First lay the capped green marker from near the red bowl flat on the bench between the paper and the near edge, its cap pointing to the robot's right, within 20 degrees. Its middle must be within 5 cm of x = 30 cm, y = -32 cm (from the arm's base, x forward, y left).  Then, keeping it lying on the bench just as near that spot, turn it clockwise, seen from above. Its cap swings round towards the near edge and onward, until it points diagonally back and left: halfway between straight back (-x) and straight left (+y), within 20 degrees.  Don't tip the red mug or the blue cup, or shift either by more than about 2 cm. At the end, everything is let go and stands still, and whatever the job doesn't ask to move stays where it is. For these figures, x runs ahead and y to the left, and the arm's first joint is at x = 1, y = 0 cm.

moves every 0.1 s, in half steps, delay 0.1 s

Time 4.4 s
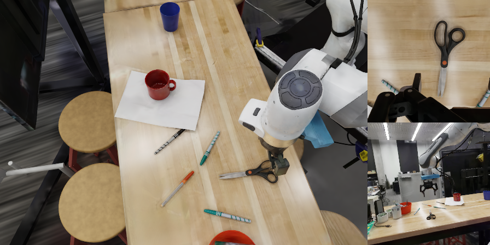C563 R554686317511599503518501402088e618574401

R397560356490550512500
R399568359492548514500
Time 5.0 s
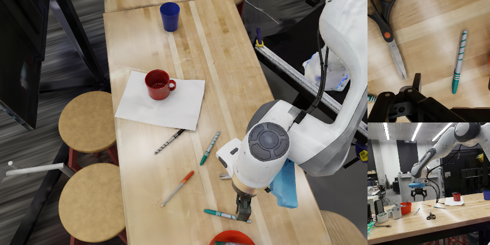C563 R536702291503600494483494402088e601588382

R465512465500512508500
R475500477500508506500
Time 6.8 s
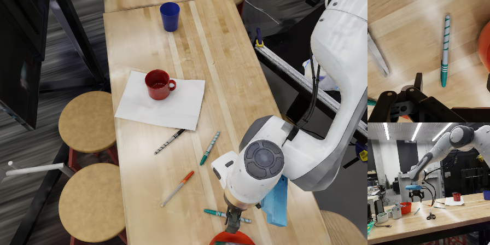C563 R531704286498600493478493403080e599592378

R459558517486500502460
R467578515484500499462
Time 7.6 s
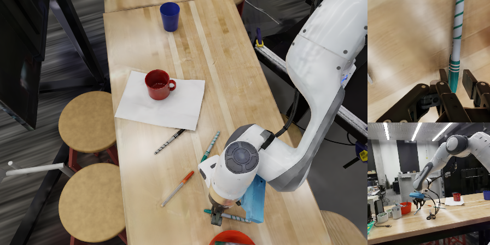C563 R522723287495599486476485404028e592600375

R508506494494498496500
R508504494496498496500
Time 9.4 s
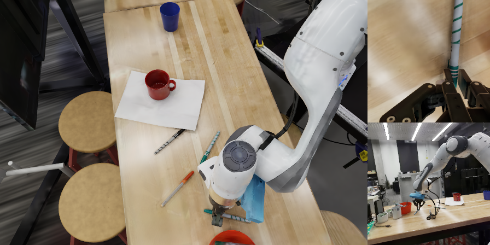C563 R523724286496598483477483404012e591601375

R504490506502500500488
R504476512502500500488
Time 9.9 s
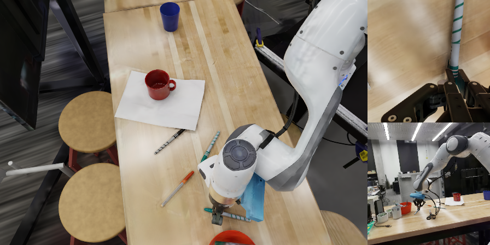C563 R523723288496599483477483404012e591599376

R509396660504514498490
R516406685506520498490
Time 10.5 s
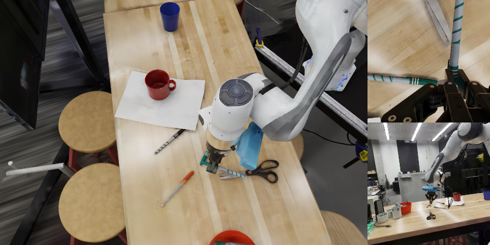C563 R522710323496599487465486407012e601583394

R519456695508526496490
R520460693506526496490
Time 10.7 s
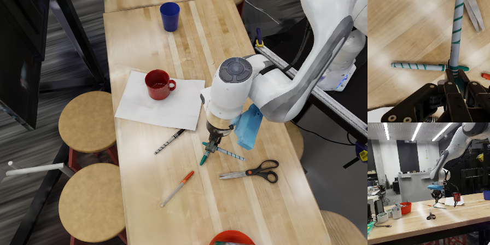C563 R522709338496599489458489410012e605579400

R520464691506526496490
R518470689506526496490
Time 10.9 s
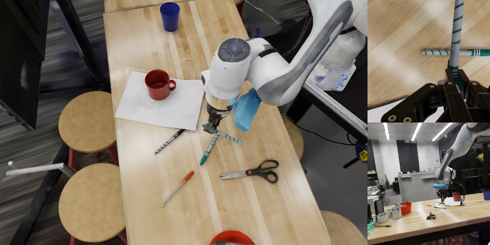C563 R522708352496600492452491413012e609576405

R516474687506524496490
R516478685506524496490
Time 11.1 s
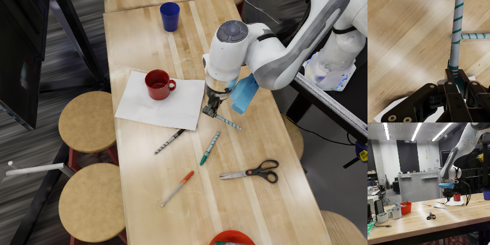C563 R523707370497600493445493417012e613574410

R514482687508524496490
R512490687508524496490
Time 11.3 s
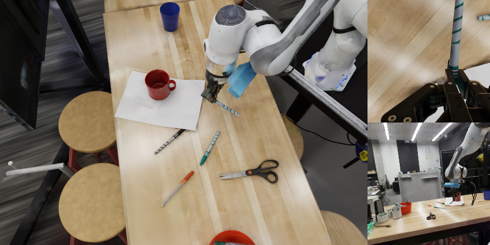C563 R523708380497600494440494420012e615573413

R510494684508524494490
R508504682506524494490
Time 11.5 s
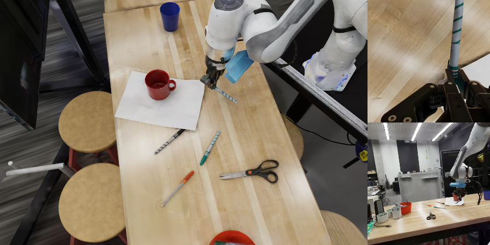C563 R524709395498600496435496424012e616572416

R504512680506524494490
R502524666506516496490
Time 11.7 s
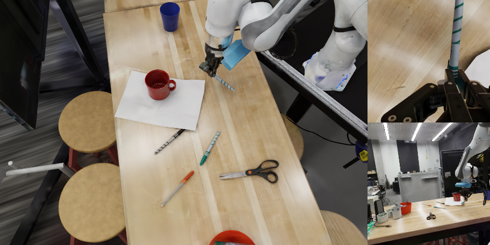C563 R525710409499600497430498429012e617572419

R497536654506510498490
R492550620504504500490
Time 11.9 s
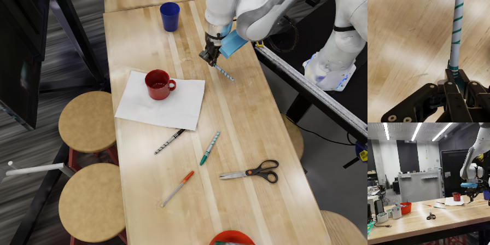C563 R526712421500600498427499432012e616572421

R489560594
R486554556
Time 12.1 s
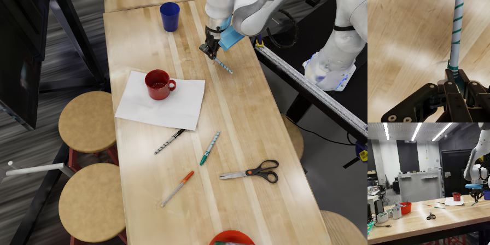C563 R527716431500600499426499433012e613573422

R483544531
R482526513
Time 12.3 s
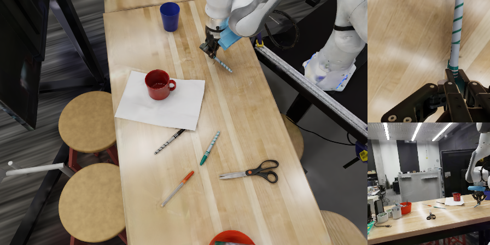C563 R527721435501600499426500433012e609574422

R478512507
R476502505
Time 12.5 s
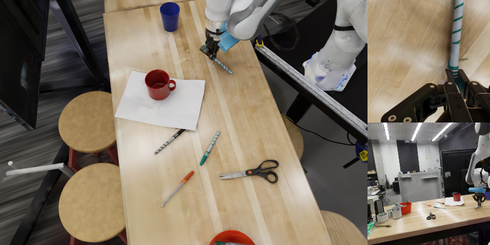C563 R528724436501600499426500433012e606575421

R476498503
R476498503
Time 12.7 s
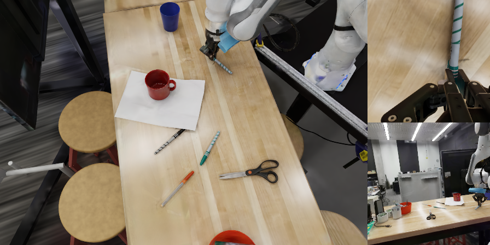C563 R528724436501600499426500433012e606575421

R476496503
R478496503
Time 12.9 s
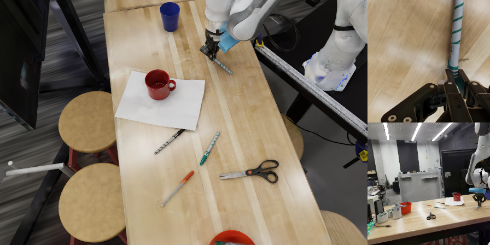C563 R527724436501600499426500433012e606576421

R478496503
R478496503
R480496503
R484496501
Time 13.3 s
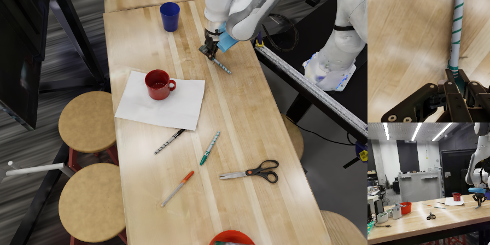C563 R526724436500600499426500433012e605576421

R490498500
R496498498
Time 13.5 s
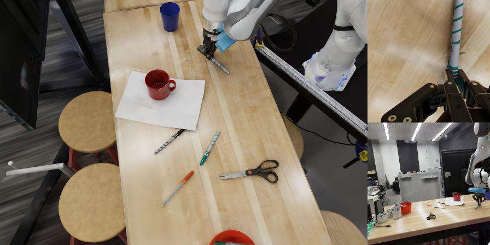C563 R525724437500600500426500433012e604576421

R502498498
R504498496
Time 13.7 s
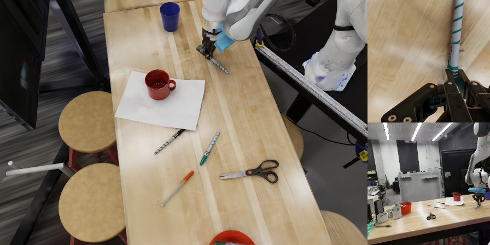C563 R524724437500600500426500433012e604576420

R504496496
R504496498
R504498498
R504496500
R504496500
R504496500
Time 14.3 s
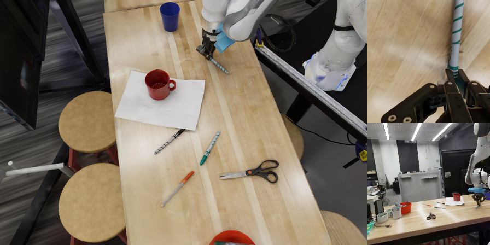C563 R524724436500600500426500433012e604576420

R504496500
R504496500
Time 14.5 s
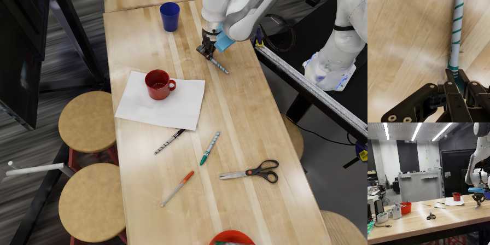C563 R524724436500600500426500433012e604576420

R502496500
hold
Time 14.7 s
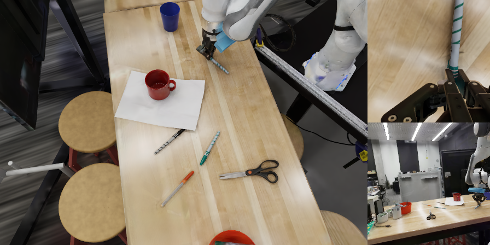C563 R525724436501600500426500433012e604576420

hold
hold
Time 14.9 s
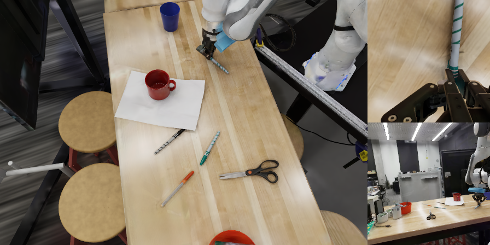C563 R525724436501600499426500433012e604576420

R502502500500500500520
R502506500500500500520
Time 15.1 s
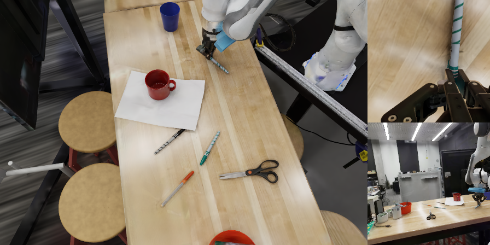C563 R524724436500600499426500433012e604576420

R502506500502500500520
R502506500502500500512
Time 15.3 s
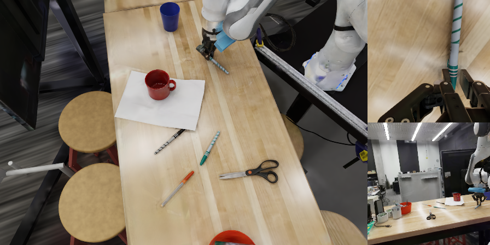C563 R524724436500600499426500433025e604576420

R502506500
R502506502
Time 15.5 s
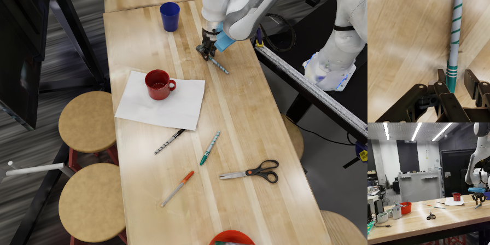C563 R524724436500600499426500433032e604576420

R504506502
R504506502
R502506502
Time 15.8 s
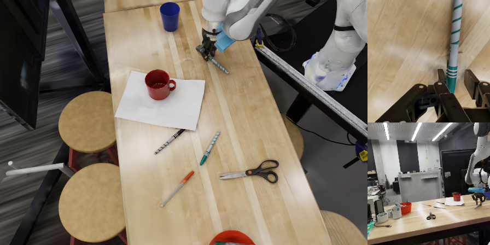C563 R525724436501600499426500433032e604576420

R500506502
R498504502
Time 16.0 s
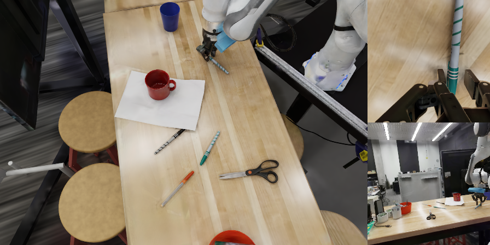C563 R525724436501600499426500433032e604576420

R498504502
R496504502
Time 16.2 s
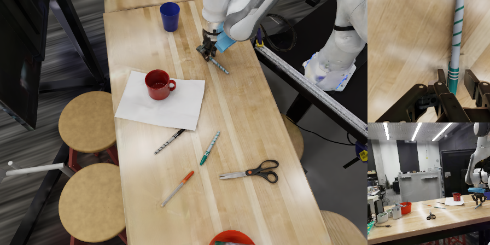C563 R525724436501600500426500433032e604576420

R498504502
R498502502
